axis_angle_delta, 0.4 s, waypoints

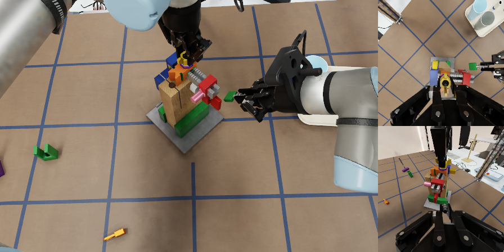R 507 -128 227, 39 63 -66, 84 -54 -1, 17. L 585 -1 283, -1 -2 -100, -68 -73 2, 28. Camera 170 -22 809, 41 3 -91, -2 -100 -4

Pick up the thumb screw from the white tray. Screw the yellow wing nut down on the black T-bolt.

right position: 0.0 0.0 0.0; gripper: 0.0
left position: 0.0 0.0 -0.1; rotation: -0.01 -0.01 -1.00 23.9; gripper: 0.0
